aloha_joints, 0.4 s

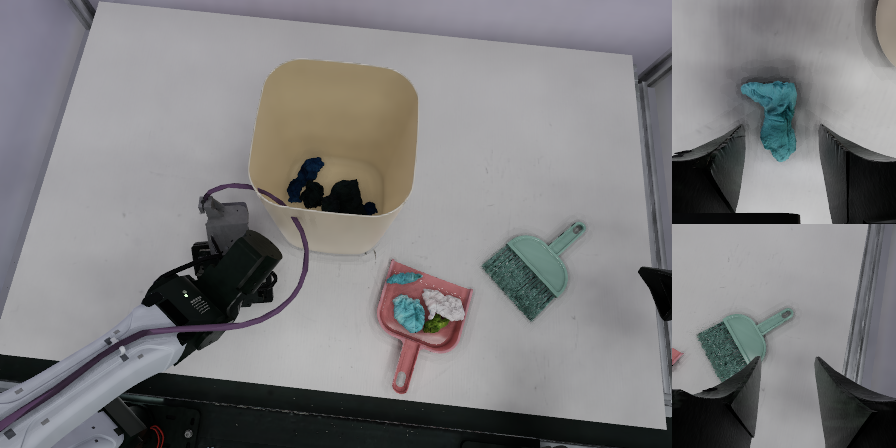R joints -41 71 54 -29 -44 -35, 302 -431 177, 84 20 -51, 23 -97 -1, 48. L joints -36 84 41 -25 -21 -42, 249 174 17, 50 9 -86, 18 -98 0, 67. Camera 153 16 746, 28 2 -96, 11 -99 2
[-0.632, 1.465, 0.715, -0.432, -0.367, -0.736, 0.70, -0.707, 1.235, 0.945, -0.510, -0.766, -0.611, 0.50]

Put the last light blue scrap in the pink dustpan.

[-0.611, 1.479, 0.702, -0.403, -0.353, -0.707, 0.51, -0.707, 1.235, 0.945, -0.510, -0.766, -0.611, 0.51]
